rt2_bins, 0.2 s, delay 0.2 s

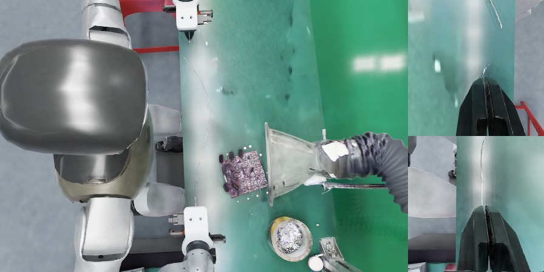R 125 -157 15, 0 56 -83, 100 1 0, 1. L 128 306 17, 0 -43 -90, -100 1 -1, 0. Camera 147 -83 741, 1 16 -99, 100 -5 0

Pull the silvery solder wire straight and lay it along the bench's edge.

0 128 128 128 128 128 128 255 128 128 128 128 128 128 255
